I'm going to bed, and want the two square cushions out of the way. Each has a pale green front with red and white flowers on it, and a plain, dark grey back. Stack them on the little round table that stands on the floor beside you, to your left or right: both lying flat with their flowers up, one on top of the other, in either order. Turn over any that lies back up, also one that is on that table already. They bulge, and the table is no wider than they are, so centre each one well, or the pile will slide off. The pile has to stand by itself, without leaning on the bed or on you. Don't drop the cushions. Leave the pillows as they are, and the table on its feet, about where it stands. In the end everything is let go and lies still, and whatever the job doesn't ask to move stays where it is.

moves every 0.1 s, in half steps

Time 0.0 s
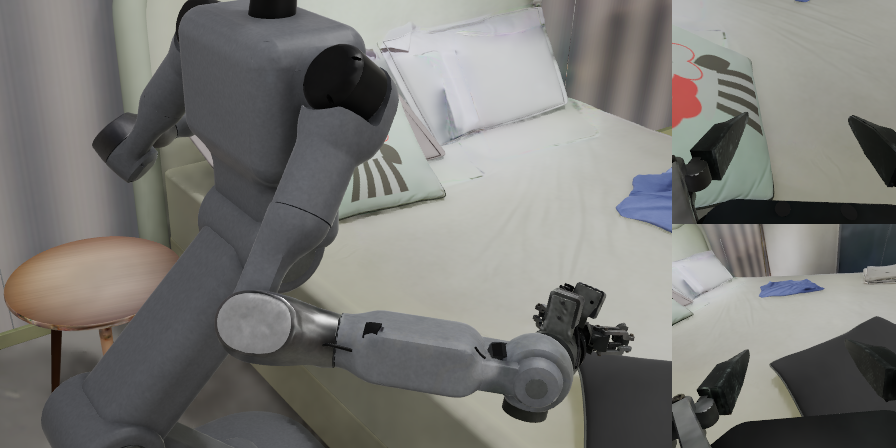C527 R607675529553529580583500445089e478651482 L504682729580559513520495402088e399656643

L499502502503500502500
L498502503506500505500
L495504506514500511500
L494506508519500517500
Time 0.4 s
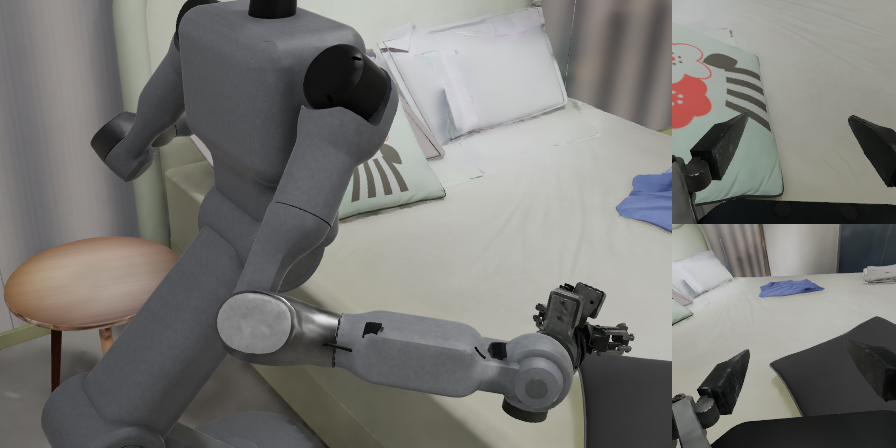C527 R607675529553529580583500445088e478651482 L503683731576563518521503402088e398655643

L492506507526502522500
L490508507529502525500
L488508506530504523500
L488510503530504523500e470472502
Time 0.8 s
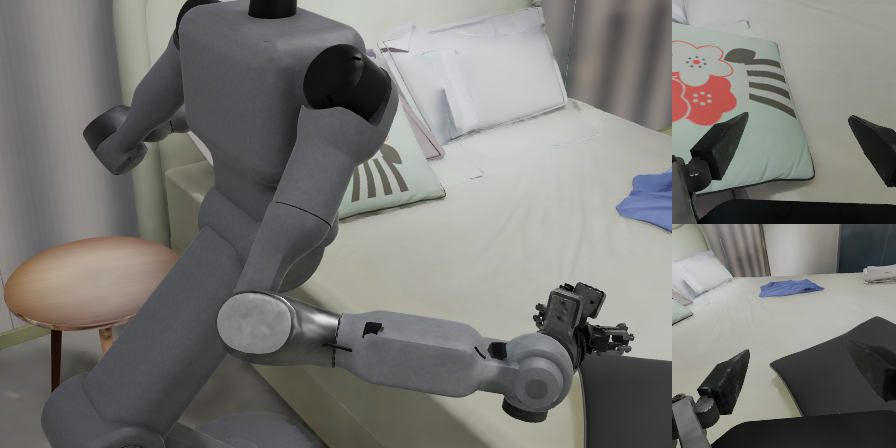C527 R607675529553529580583500445088e478651482 L500684733565569532518527405088e394652643

L486510505530504523500e470472502
L485512503529508525500
L482512504530508523500
L481512505530508523500
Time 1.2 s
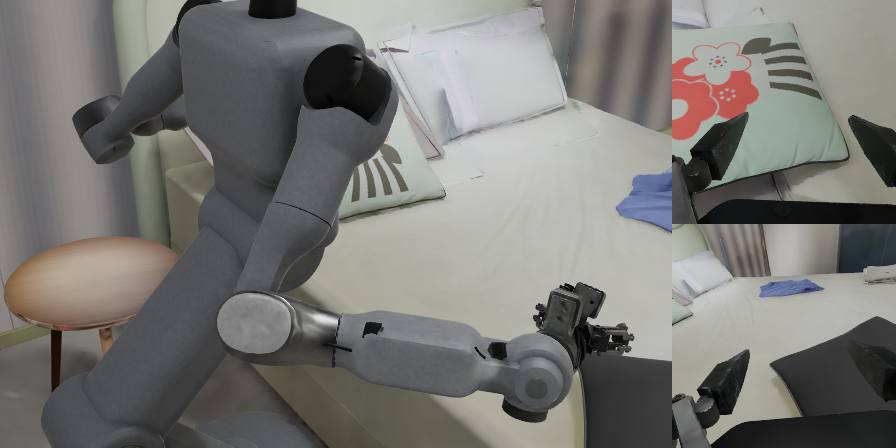C527 R607675529553529580583500445088e478651482 L496686736554570546508550414088e389647643

L480514500529510522500
L479512504529512522500e485488483
L476518502529512522500e487492477
L476518502527512521500
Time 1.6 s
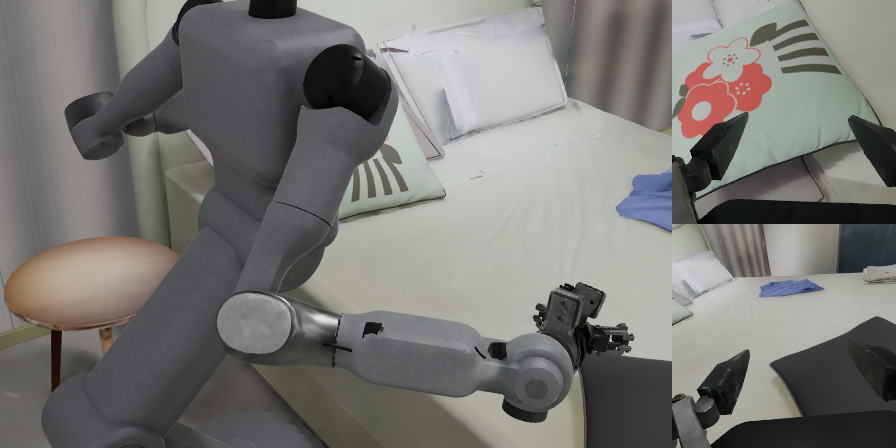C527 R607675529553529580583500445088e478651482 L492688737547567557493568427088e385643640

L473518502529512522500
L471516505530514520500
L470520502528516519500e480484470
L466522504527516521500e483486469
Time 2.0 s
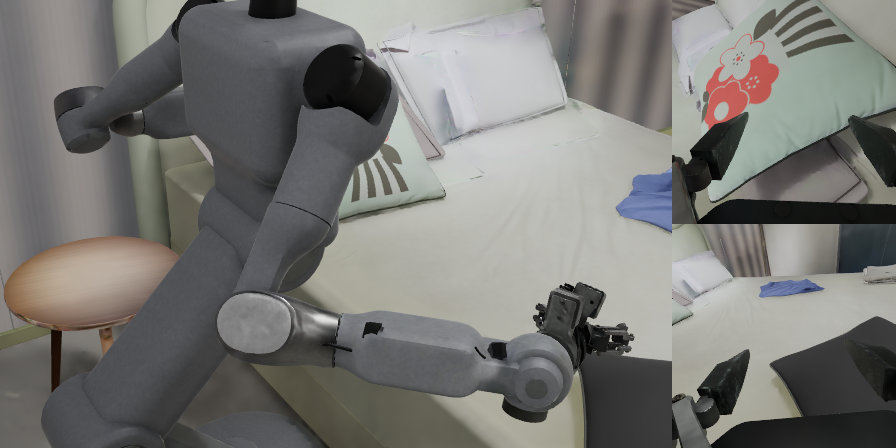C527 R607675529553529580583500445088e478651482 L486690739544559567475580445088e380638637

L464524505527516518500
L461524508527516518500
L458528508527516518500
L460526509528518516500
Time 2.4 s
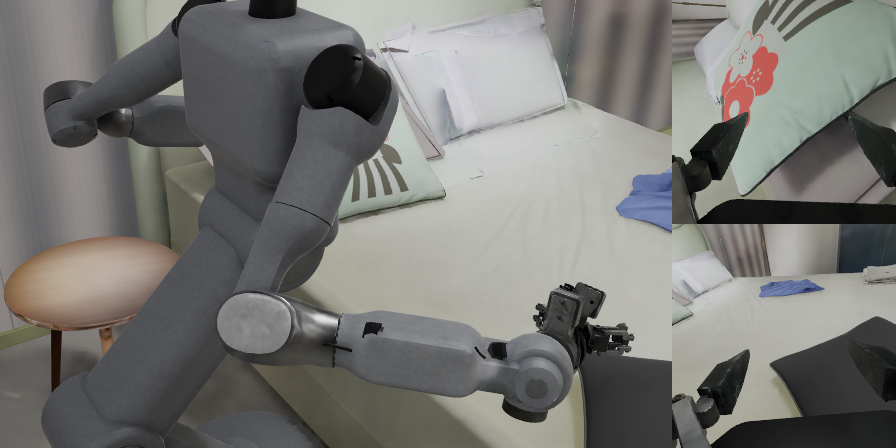C527 R607675529553529580583500445088e478651482 L480692741547549573460586468088e376633633

L457526513528520516500
L456528514526522515500
L454528517526522515500
L453530519526522512500
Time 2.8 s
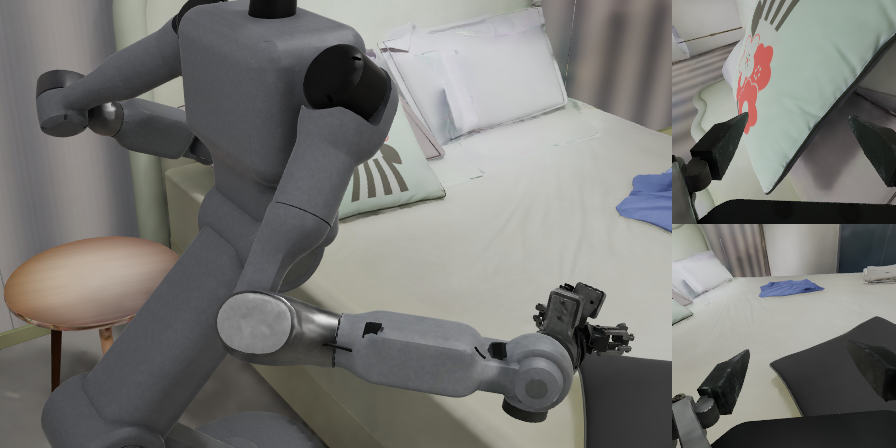C527 R607675529553529580583500445088e478651482 L473695744555538574450586493088e374628633

L454530523525524510500
L452532529525526510500
L452530536524526506500
L458528538520524503500
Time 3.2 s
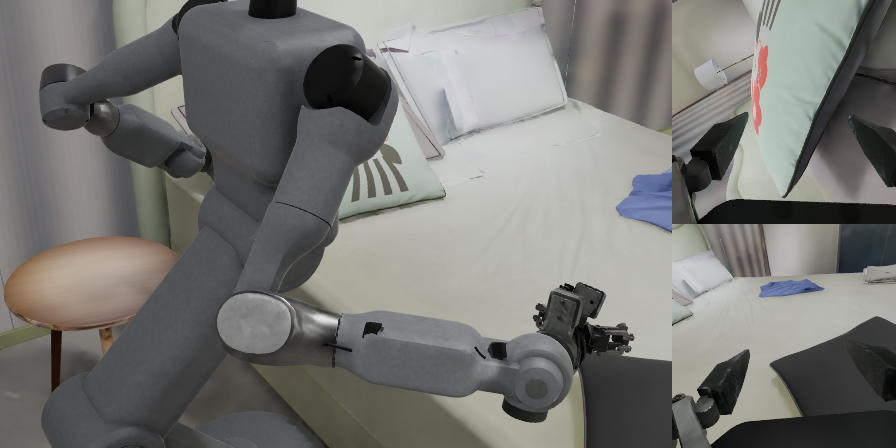C527 R607675529553529580583500445088e478651482 L466699749569526568448583520088e374627638

L470522530513514503500
L478518526510512500500
L486514522510516497500
L481514528508514499500
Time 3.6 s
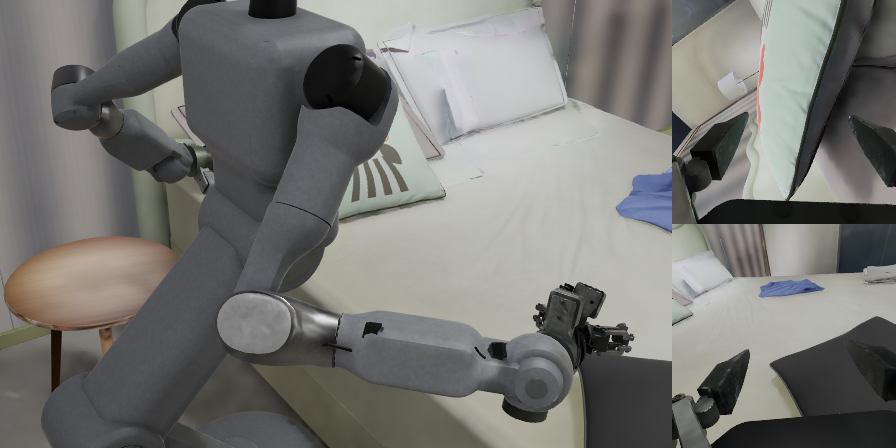C527 R607675529553529580583500445088e478651482 L462702753576520562452582532088e377630645

L482514524506510499500
L489510514
L493510512503504500500
L497506510504508498500
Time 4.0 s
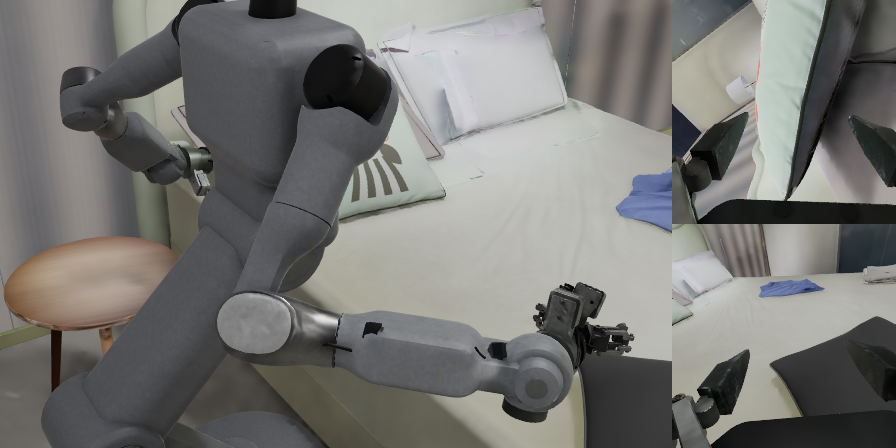C527 R607675529553529580583500445088e478651482 L461703756579517558455581537088e380632649

L495506516504508498500
L493506515503506500500
L495508514503506500500
L497506508
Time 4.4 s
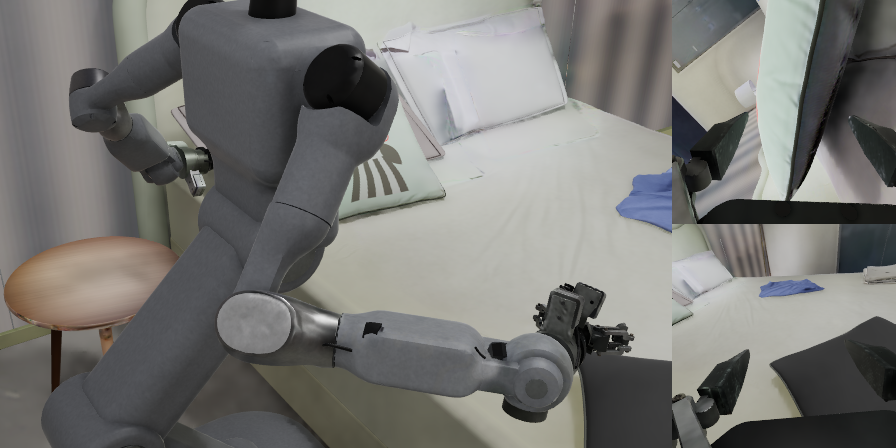C527 R607675529553529580583500445088e478651482 L460704759582515555458581541088e383634653

L496504505
hold
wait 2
L508502506
L517504511
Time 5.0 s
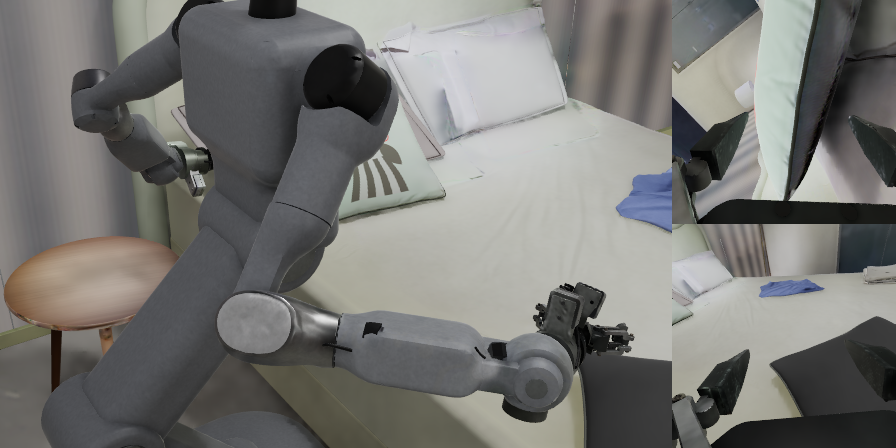C527 R607675529553529580583500445088e478651482 L460705760582515555458581541088e384635654

L538508527504500501500
L553512539506500502500
L552508537
L546506533504500501500
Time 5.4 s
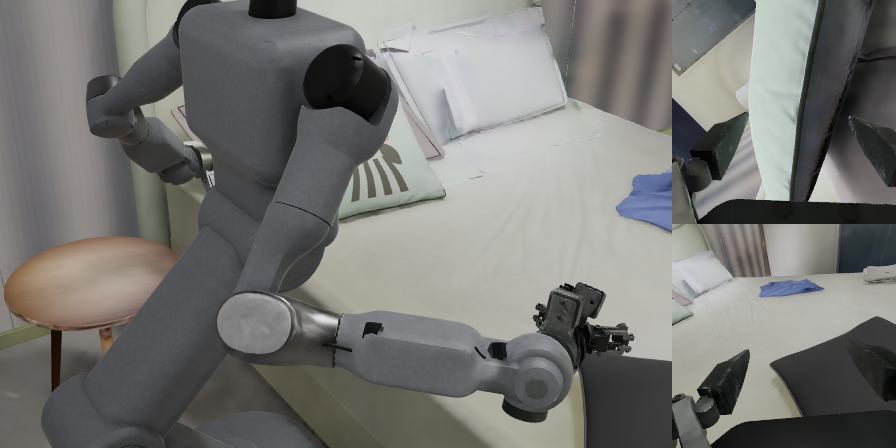C527 R607675529553529580583500445088e478651482 L469707766582515555457579543088e390639658

L544508531
L529502522
L522500514501498498492
L524502511500500500492
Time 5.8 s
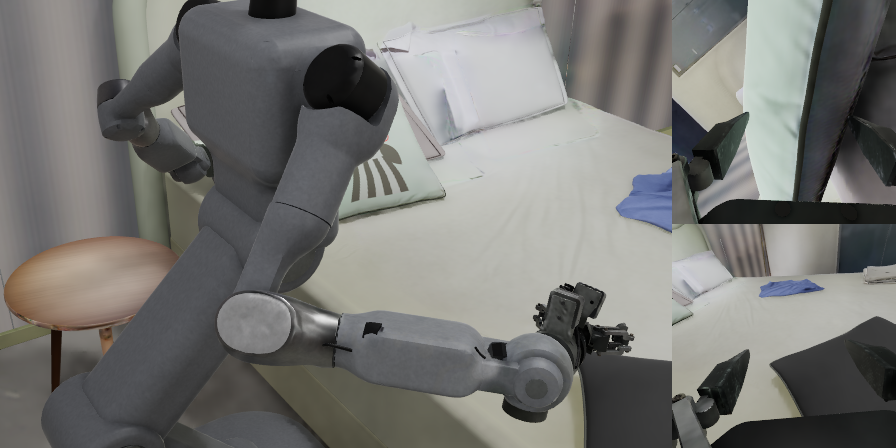C527 R607675529553529580583500445088e478651482 L475707770582514555457579544085e394642661

L526494505501500498475
L517488501500502497479
L515486497500502497466
L512484497501502498477
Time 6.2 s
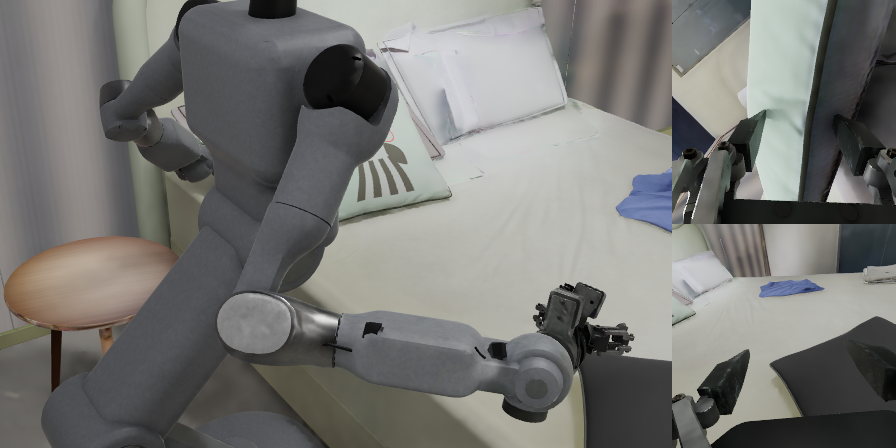C527 R607675529553529580583500445088e478651482 L479706770583513554458579544053e394643661

L514482495502500497466
L512482497502500497476
L512484497502502497469
L512484497502502497479
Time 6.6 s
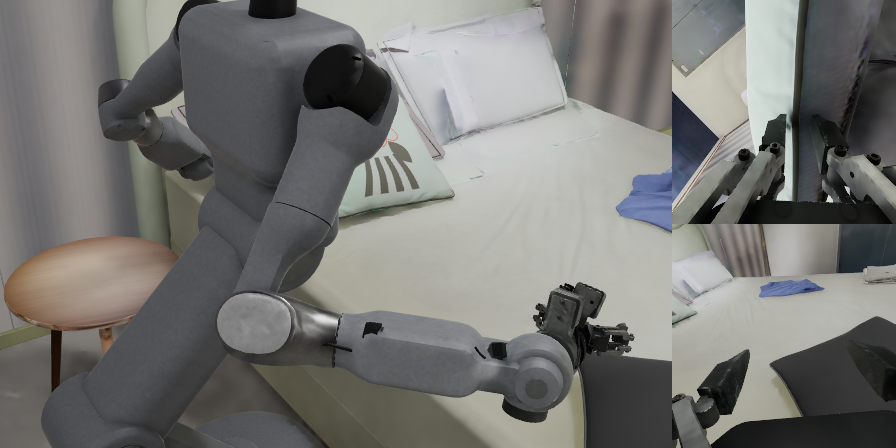C527 R607675529553529580583500445088e478651482 L481704769584512554460579546018e394642661

L510486497501500498479
L508486499501500498485
L506488502501500498487
L503488502502500497488
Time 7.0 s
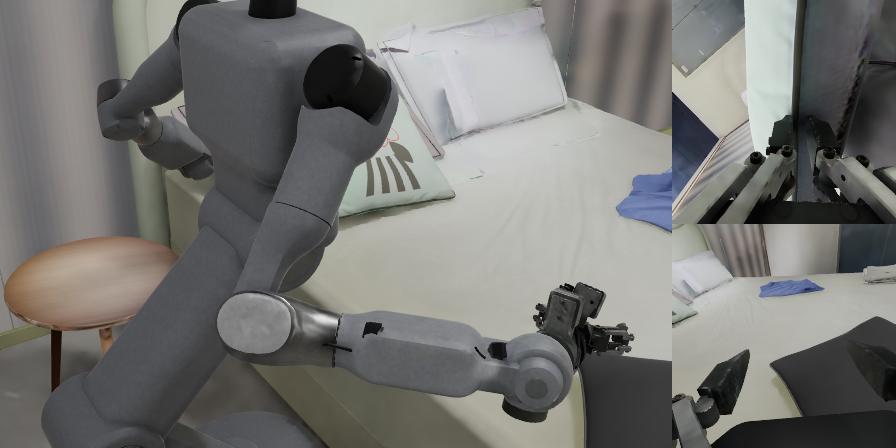C527 R607675529553529580583500445088e478651482 L482703768584512553459579546012e393642661

L503490502502500497488
L503490502501500498488
L503490502
L503492502
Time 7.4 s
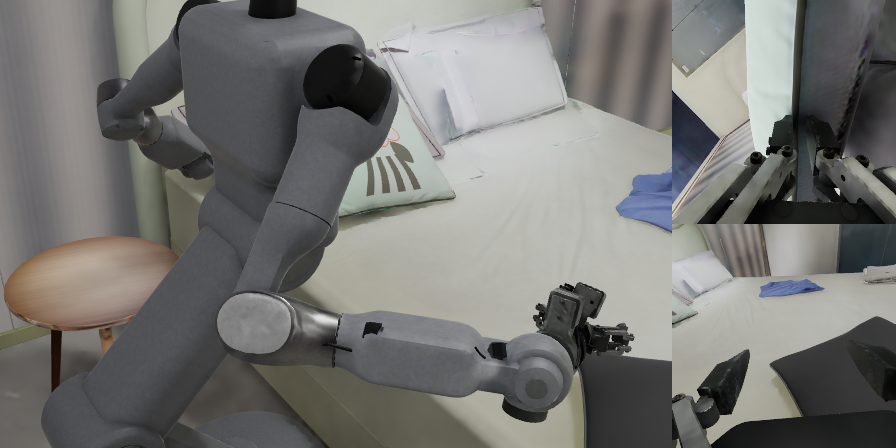C527 R607675529553529580583500445088e478651482 L482702768584512553460579546012e393642661

L500494503
L500496503
L500496503
hold
L502490501497500498490
L502484501491498495490
L503468500482498491490
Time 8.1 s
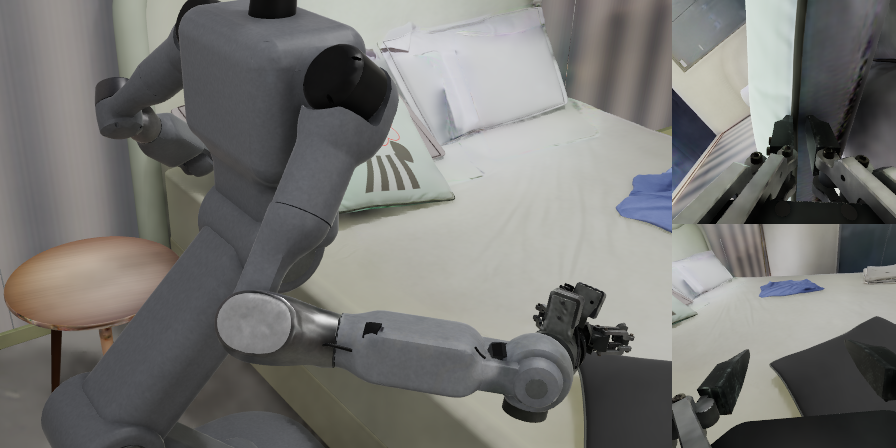C527 R607675529553529580583500445088e478651482 L482700769583512554462583541012e392640661

L504456498476498489490
L506442499470498487490
L508434499468496486490
L511428499468496486490
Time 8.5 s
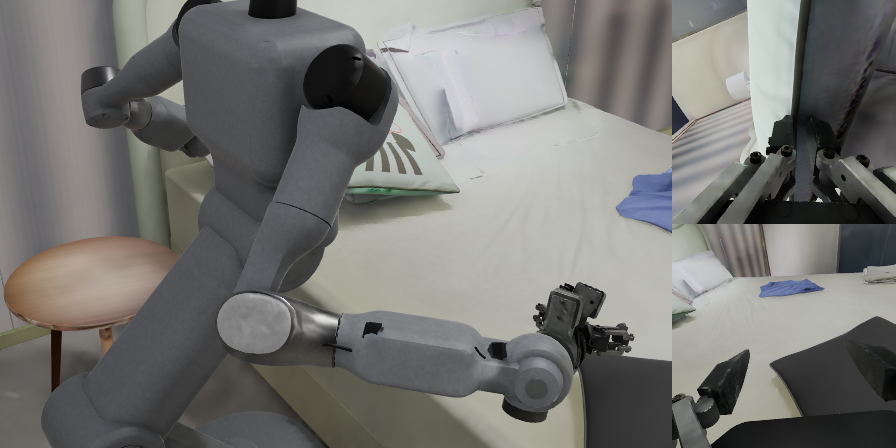C527 R607675529553529580583500445088e478651482 L482690770582517554468593520012e386634659

L511430496467498484490
L511422496470498487490
L508418499473498489490
L511402499478498493490
